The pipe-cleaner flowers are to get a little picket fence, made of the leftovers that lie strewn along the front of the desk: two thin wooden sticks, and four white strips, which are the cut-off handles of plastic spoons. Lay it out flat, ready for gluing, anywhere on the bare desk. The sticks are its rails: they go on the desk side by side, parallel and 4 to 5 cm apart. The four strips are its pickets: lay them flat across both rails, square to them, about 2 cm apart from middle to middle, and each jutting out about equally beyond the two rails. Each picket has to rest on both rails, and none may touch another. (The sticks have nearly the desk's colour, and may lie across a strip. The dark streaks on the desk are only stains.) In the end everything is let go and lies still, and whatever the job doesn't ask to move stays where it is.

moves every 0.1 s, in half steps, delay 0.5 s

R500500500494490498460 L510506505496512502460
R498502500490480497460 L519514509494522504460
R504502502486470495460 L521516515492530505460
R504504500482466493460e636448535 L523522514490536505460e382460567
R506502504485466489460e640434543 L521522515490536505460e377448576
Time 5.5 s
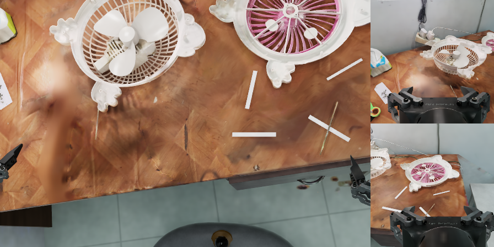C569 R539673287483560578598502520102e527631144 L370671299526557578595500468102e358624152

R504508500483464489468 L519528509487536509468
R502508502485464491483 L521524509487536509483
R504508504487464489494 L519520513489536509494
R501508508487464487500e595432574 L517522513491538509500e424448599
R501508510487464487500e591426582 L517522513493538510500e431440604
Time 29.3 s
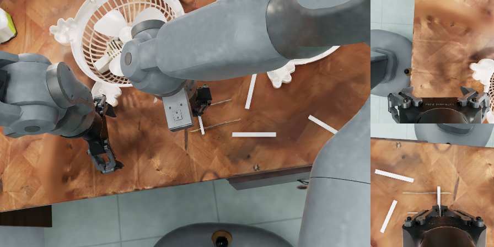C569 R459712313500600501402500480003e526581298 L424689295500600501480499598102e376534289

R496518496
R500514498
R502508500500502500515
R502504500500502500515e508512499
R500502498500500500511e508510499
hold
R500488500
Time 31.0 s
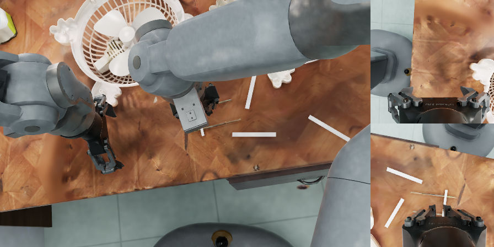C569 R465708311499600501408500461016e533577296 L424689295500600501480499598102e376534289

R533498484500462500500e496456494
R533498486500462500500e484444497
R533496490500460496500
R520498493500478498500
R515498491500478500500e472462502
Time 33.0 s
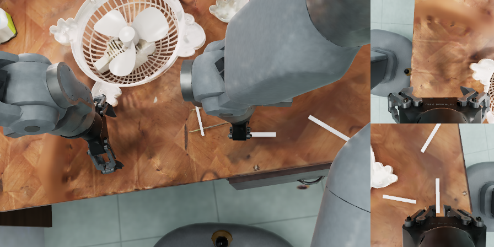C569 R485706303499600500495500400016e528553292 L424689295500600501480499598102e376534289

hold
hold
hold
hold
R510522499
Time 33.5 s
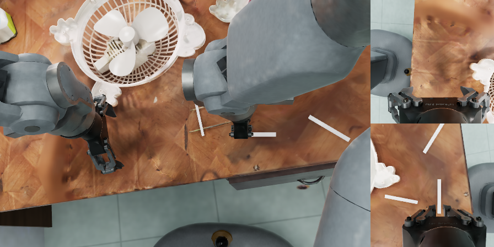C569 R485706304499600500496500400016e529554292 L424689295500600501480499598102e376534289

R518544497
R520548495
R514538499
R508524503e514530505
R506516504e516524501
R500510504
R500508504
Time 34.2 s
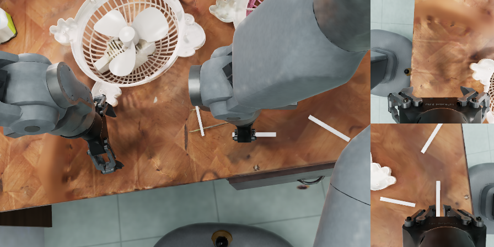C569 R487712302499600500496500400016e530558293 L424689295500600501480499598102e376534289

R502506504502502500485
R502506504502502500485
R502504498500500500492
R502504498498500500495
R502496498498500500495
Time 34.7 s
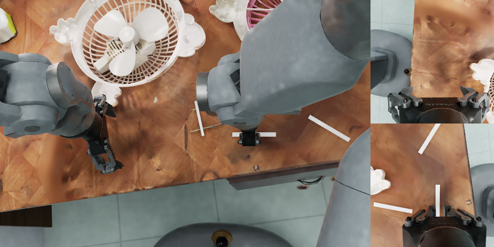C569 R487716302499600500496500400016e532563294 L424689295500600501480499598102e376534289

R502490498500500498495
R500476500500504498495
R496466506500506500495
R491460509502512500495
R489458509502518500495
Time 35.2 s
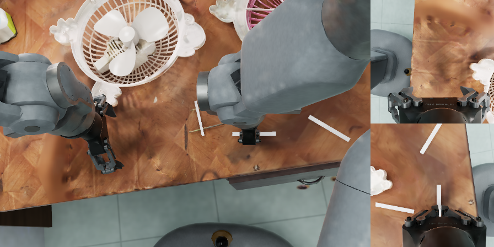C569 R488716303499600500495500400006e532562293 L424689295500600501480499598102e376534289

R492472507502512500495
R497488508
hold
hold
hold
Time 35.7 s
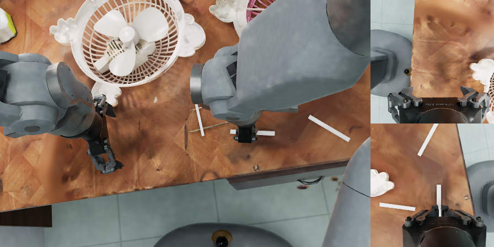C569 R486709303499600500486500401006e533559292 L424689295500600501480499598102e376534289

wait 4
R488500505500508500495
R477500511498514500495
R463502518500524502495
R459504521500534502495e469510514
R457504519500534500495e461508516
R462504524502534498495
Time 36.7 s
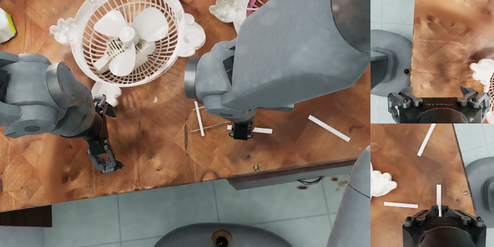C569 R485707304500600501482501402006e533558292 L424689295500600501480499598102e376534289

R465506520500534500495
R467510516500534502495
R469510516500536500495
R469510514500536500495e481522509
R471512514502534502495
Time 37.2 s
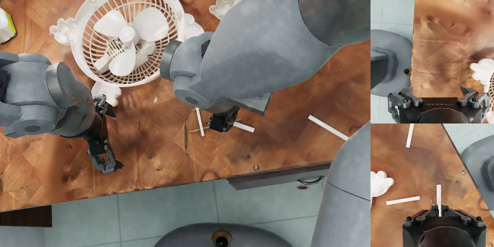C569 R476707308500600500454500411006e528561294 L424689295500600501480499598102e376534289

R477512513502534502495
R486508507500520500495
R486508507500520500495e510530503
R488510507500526500495e518538503
R488510503500522502495
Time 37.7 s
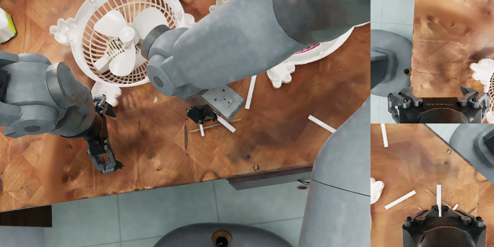C569 R468709311500600501428500431006e525566296 L424689295500600501480499598102e376534289

R490508503500522502495
R490508503500528500495
R492508505500524500495e516534499
R492506505500524500495e522540497
R492508501500534502495
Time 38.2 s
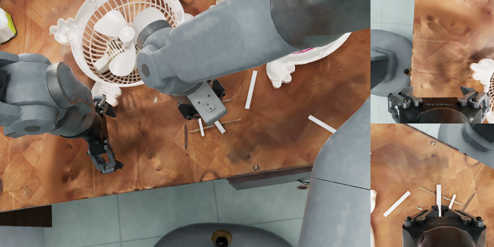C569 R465710313500600501415500448006e526572297 L424689295500600501480499598102e376534289

R492506501500530502495
R496506502500520500495
R500504504500510500495
Re508512499
Re506510498
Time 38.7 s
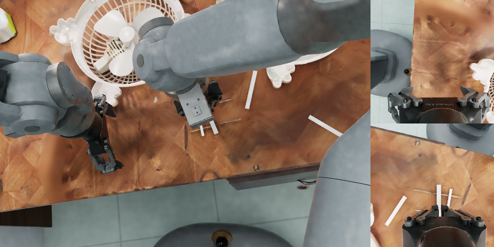C569 R463712314500600501404500471006e528577297 L424689295500600501480499598102e376534289

R500504498
hold
hold
hold
hold
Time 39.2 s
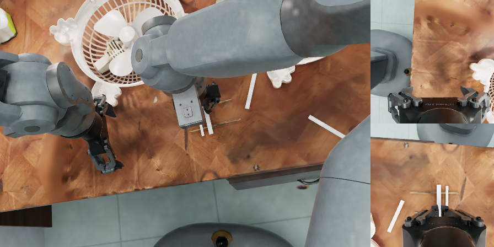C569 R463712314500600501402500480006e529580297 L424689295500600501480499598102e376534289

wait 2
R500508500
R500516500
R502518498
R502514498
R500506500500500500514
R500502500500500500512
R500500500500500500509
hold
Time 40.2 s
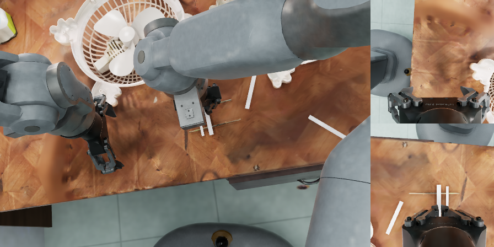C569 R463714314500600500402500480006e529581297 L424689295500600501480499598102e376534289

R500490500
R500478500
R524464498502494500500
R544456495502488500500e551470481
R565468490500484500500e562472476
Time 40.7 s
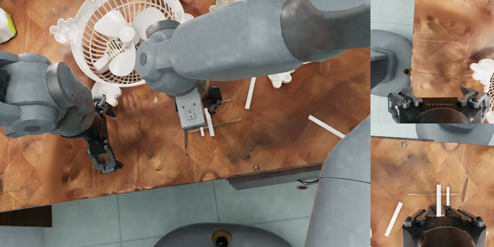C569 R463715314500600500402500480016e530581297 L424689295500600501480499598102e376534289

R567482488498482500500
R573488487498482500500
R549490491500490500500
R549494489500490500500
R559496488500484500500
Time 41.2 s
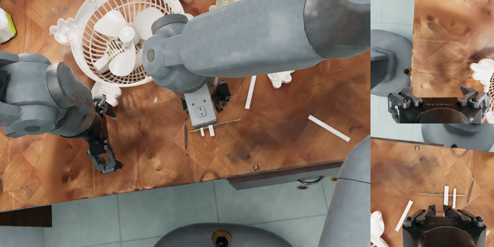C569 R471708313499600501404500473016e537577294 L424689295500600501480499598102e376534289

R577496487498484498500e540468472
R551496489498490500500e517468485
R551496493500488498500
R563496490500482500500
R573496487500482500500
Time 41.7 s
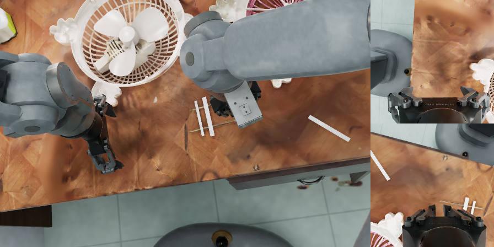C569 R486707311499600501409500460016e548572288 L424689295500600501480499598102e376534289

R575496487500480500500e520458473
R567496486498480500500e503448482
R559494494500484496500
R545496493500484498500
R539498490498484500500e488464495
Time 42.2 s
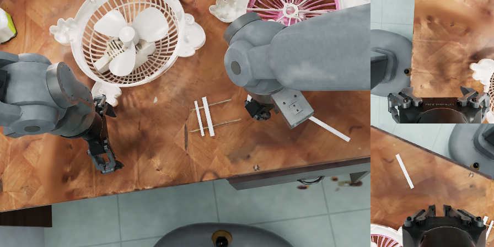C569 R502707309499600501416500446016e556566282 L424689295500600501480499598102e376534289

R537498492500486500500e476458502
R530494500502488498500
R522496495500490498500
R516498497500488500500e480478505
R514498497500488500500e475476508
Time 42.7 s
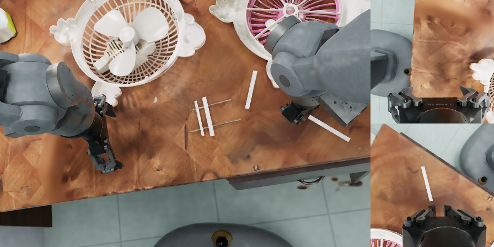C569 R514707306498600500426499433016e559559278 L424689295500600501480499598102e376534289

R516496499500490498500
R512498499500492500500
R508498499
R508498499500494500500e484486505
R510498501500488500500e480484507
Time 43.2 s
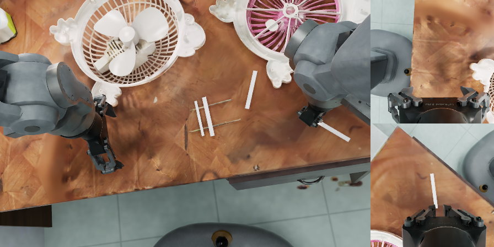C569 R520706306499600501434500425016e555553278 L424689295500600501480499598102e376534289

R512496501500490498500
R508496503
R500498502
hold
hold
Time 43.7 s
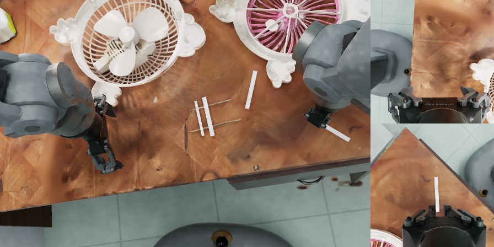C569 R522706306499600500440500420016e552551279 L424689295500600501480499598102e376534289

R506520494
R515542487
R515546483
R511538491
R504524498
R500516500
R498510502
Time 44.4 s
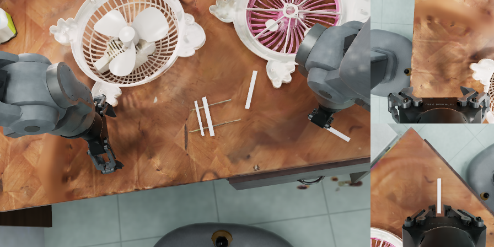C569 R524710305499600501441500419016e551552280 L424689295500600501480499598102e376534289

R498508502
R498506502500500500484
R498506502500500500484
R496504498500498500492
R494504496
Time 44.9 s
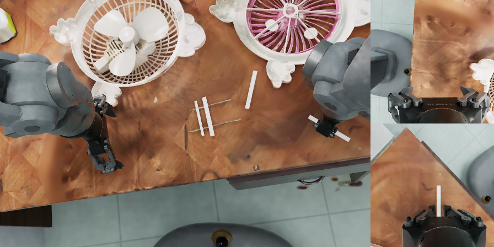C569 R526716304500600500441500419016e552557282 L424689295500600501480499598102e376534289

R494498496
R496490496
R494478496498504502496
R494468500500508502496
R490460501500514500496
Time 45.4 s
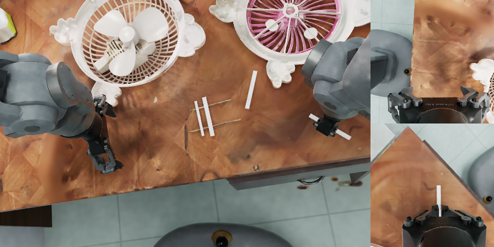C569 R526716305500600501441501419005e552557282 L424689295500600501480499598102e376534289

R486458501500518500496
R488472505502510500496
R496490502
hold
hold
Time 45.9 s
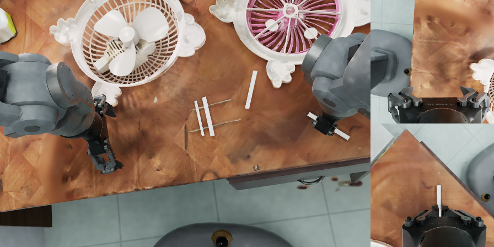C569 R525711303500600500436500423006e552554280 L424689295500600501480499598102e376534289

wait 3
R484500505500506500496
R467500508500510500496
R443502510500512502496
R433502512500514500496
R431502514500514500496e452506533
R429502513500514500496e448506533
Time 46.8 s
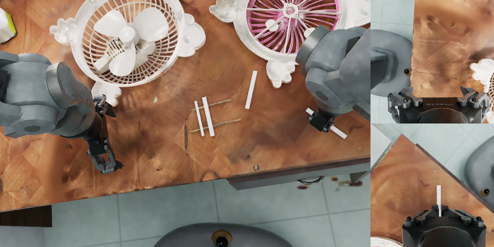C569 R523707304500600501431501427006e552551279 L424689295500600501480499598102e376534289

R429502515500514500496
R425502515500512502496
R453504511500508500496
R451504511500508500496
R439504512500514500496
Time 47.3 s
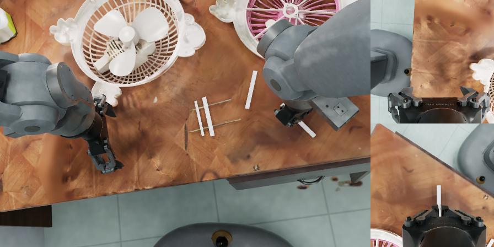C569 R507707307500600501422500438006e545553285 L424689295500600501480499598102e376534289

R427502515502514500496
R429504517502516500496e479536519
R431506516500518500496e489544517
R445508509500514502496
R455510509500514502496
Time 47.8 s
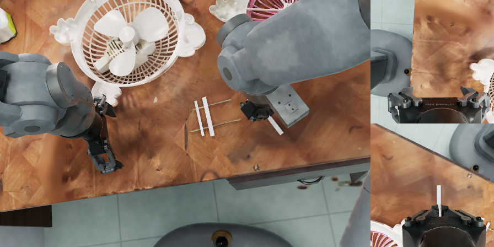C569 R492707310500600500415500448006e536557290 L424689295500600501480499598102e376534289

R463514508500516500496
R465514510500512500496e505544508
R476510504500508500496e520546503
R480510503500512502496
R482510503500512502496
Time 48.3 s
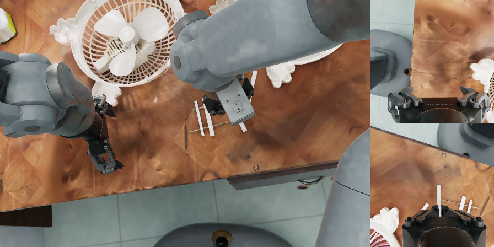C569 R477708312500600500408500461006e531564294 L424689295500600501480499598102e376534289

R484510503500510502496
R488510503500508500496e512534501
R490508503500508500496e516538499
R490508499500506502496
R492506501500508500496
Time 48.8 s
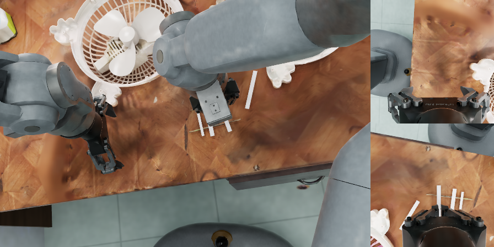C569 R471710314500600501404500471006e531571296 L424689295500600501480499598102e376534289

R492508501500510500496
R490508501500506500496e504520500
R496506500e506518498
R496504500
hold
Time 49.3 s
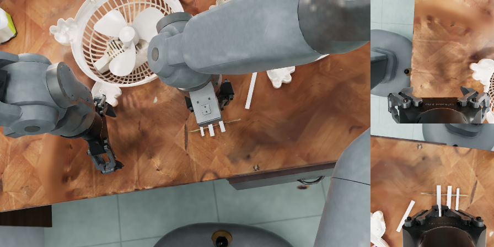C569 R469711314500600500403500477006e532576296 L424689295500600501480499598102e376534289

hold
hold
hold
hold
hold
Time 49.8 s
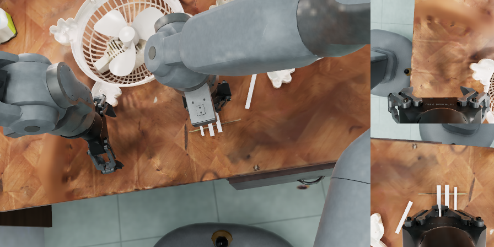C569 R468712315500600501402500480006e532579296 L424689295500600501480499598102e376534289

hold
R500508500
R502516500
R502516498
R502514498
R500508500500502500514
R502504500500502500512
R502502500500500500509
hold
R502492498
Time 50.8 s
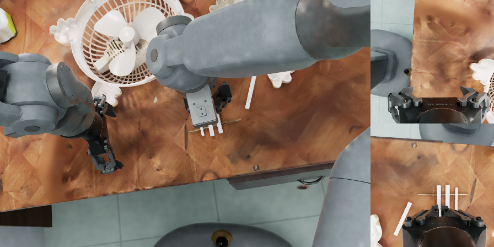C569 R468715315500600500402500480006e532580296 L424689295500600501480499598102e376534289

R502480498
R521466515502506500500
R536456530502514500500e541476483
R551464541500522500500
R547476543500522502500
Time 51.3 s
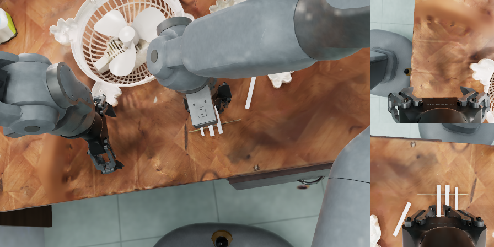C569 R468715314500600500402500480016e533580296 L424689295500600501480499598102e376534289

R542486539502518500500
R534490532502518500500
R530494526500520500500
R530496526502518500500
R521496521502512500500
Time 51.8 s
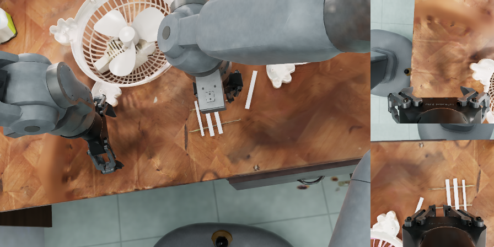C569 R476708320500600500400500492016e539577293 L424689295500600501480499598102e376534289

R517496515500512500500
R515496515500514500500
R513496515502514500500
R511496513502512500500e498490500
R509498509500510500500e496490500
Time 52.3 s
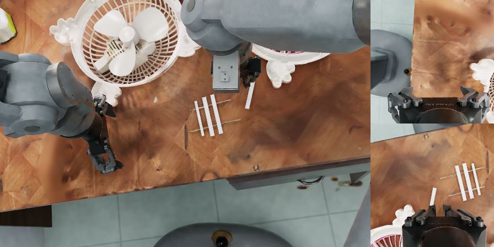C569 R483707326500600500400500507016e544576291 L424689295500600501480499598102e376534289

R509498509502506498500
R507498508502508498500
R510496507500512500500
R508496506500510500500
R506498506
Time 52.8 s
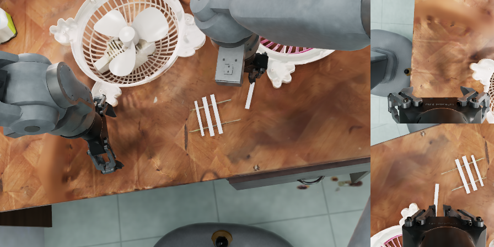C569 R486706328500600500402500517016e545575291 L424689295500600501480499598102e376534289

R500498504
R500498504
hold
hold
hold
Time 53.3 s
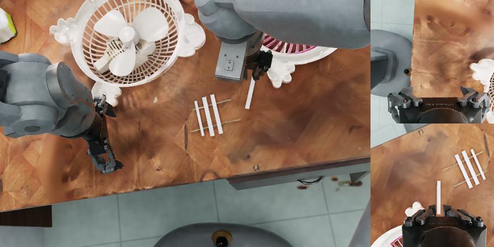C569 R488706329500600500403500524016e545576291 L424689295500600501480499598102e376534289

R496520494
R493542486
R495548482
R501540486
R502526496
R502518496e486498507
R502512498e484492507
R504508502
R504504502500500500484
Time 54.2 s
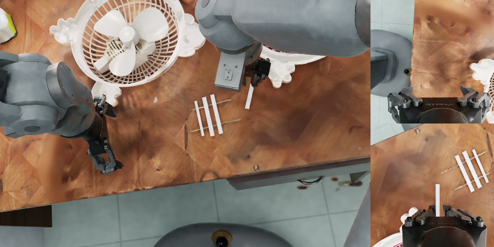C569 R486713328500600501403500524016e543579292 L424689295500600501480499598102e376534289

R504504500500500500484
R504504498500498500492
R504504498
R504496496
R504490496
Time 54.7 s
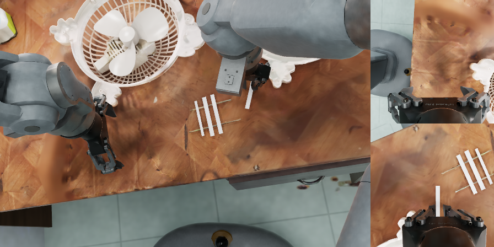C569 R486716328500600501403500524009e541579293 L424689295500600501480499598102e376534289

R500478496500498498496e496474500
R496468496500494500496e496468498
R492460495500486500496
R493458492500480500496
R496474496500486500496
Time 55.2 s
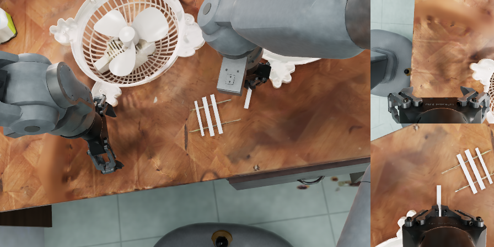C569 R486715328500600501403500524005e541578293 L424689295500600501480499598102e376534289

R498490498
hold
hold
hold
R491500491500494500496
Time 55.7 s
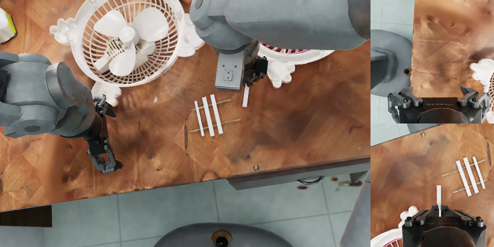C569 R485707326500600501401500514005e541572292 L424689295500600501480499598102e376534289

R483500485500490500496
R468504472500484500496
R462506468500482500496
R468506474500486500496
R475510480500486500496
R477512481500484500496e498522504
R479512479498486500496e500524504
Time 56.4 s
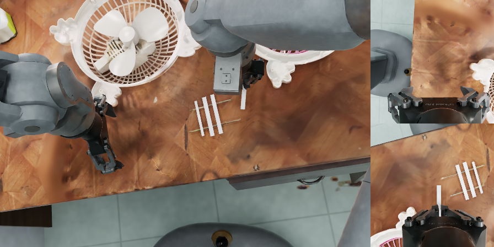C569 R482707324500600501400500507005e540572292 L424689295500600501480499598102e376534289

R483510483498492502496
R489508489500492500496
R489508489500490500496
R489508489498488500496
R491510489498488500496
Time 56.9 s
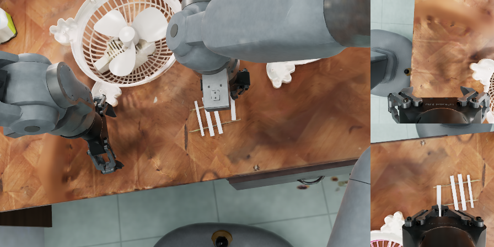C569 R476709319500600501400500494005e537573294 L424689295500600501480499598102e376534289

R494508494500492500496e502514500
R497508492500492500496e506514500
R493508492500490500496
R492506494498494502496
R494502494
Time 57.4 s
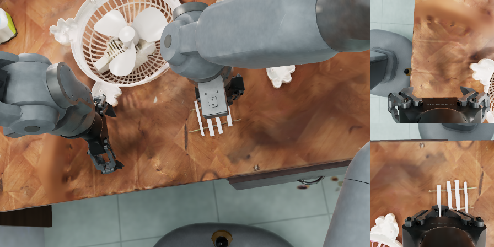C569 R474711317500600501401500485005e536575295 L424689295500600501480499598102e376534289

R500502500
hold
hold
hold
hold
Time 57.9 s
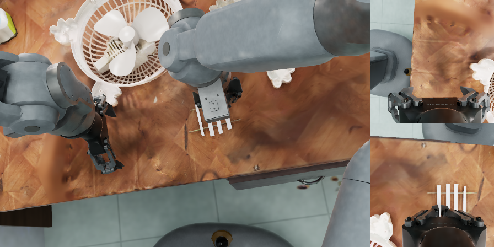C569 R473712316500600501402500480005e536577295 L424689295500600501480499598102e376534289

hold
R498508500
R498516498
R498516498
R500512500
R502508500502500498514
R502504500502500498512
R502502498500500498509
R502502498
R502490498
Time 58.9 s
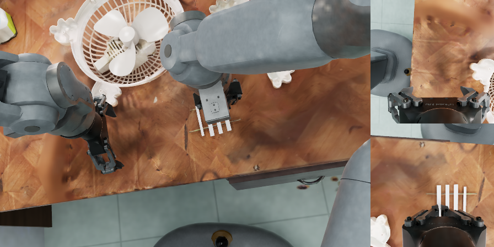C569 R473715316499600500402499480005e535579295 L424689295500600501480499598102e376534289

R504480498
R512458501500500500540
R520444501500500500540
R540428505502500500540
R554418499502498500540e567444460
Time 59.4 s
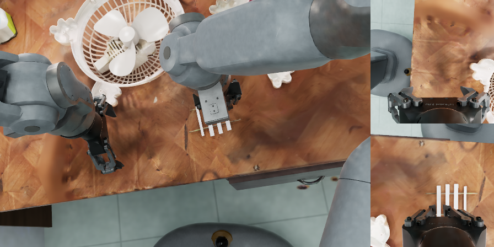C569 R473715316500600501402500480015e536578295 L424689295500600501480499598102e376534289

R566424498502500500540e571448452
R564434498500500502532
R558450498500500500517
R550462501502500500507
R532476498
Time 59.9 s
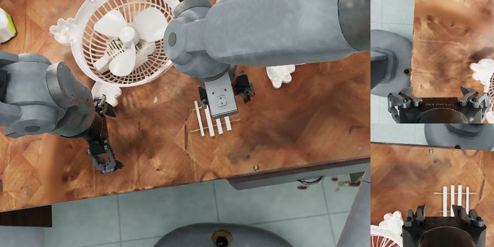C569 R481701315501600501402501480069e543569290 L424689295500600501480499598102e376534289

R522482499
R508490499e498482494
R504496500e494486500
hold
hold
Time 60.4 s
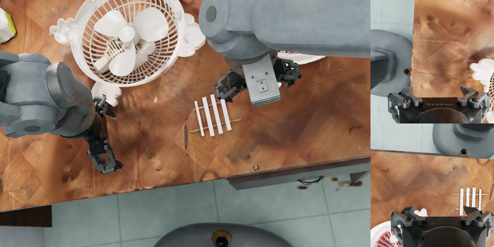C569 R494689315500600501402500480101e555561281 L424689295500600501480499598102e376534289

hold
hold
hold
hold
hold
